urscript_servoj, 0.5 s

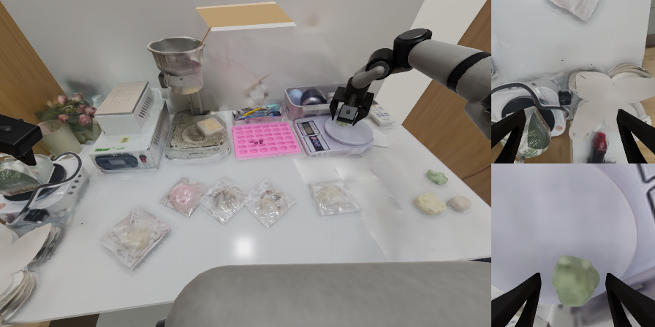R joints -67 30 -43 -47 -44 -57 -70, 618 -270 55, 13 -8 -99, 49 87 0, 61. L joints -98 112 -84 -112 4 -10 -87, 269 436 184, -1 0 -100, -100 3 1, 88. Torso joints 440. Base. Camera 67 59 427, 69 -1 -72, -2 -100 0
servoj([-1.1631, 0.5273, -0.7488, -0.8134, -0.7694, -0.9956, -1.2179]) # right
rq_move(82) # right
servoj([-1.7150, 1.9512, -1.4729, -1.9616, 0.0713, -0.1802, -1.5128]) # left
rq_move(6) # left
set_torso([0.440])
set_base([0.000, 0.000, 0.0000])

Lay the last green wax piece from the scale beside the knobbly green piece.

servoj([-1.1629, 0.5273, -0.7490, -0.8189, -0.7694, -0.9883, -1.2176]) # right
rq_move(148) # right
rq_move(3) # left
set_base([0.000, 0.000, -0.0004])
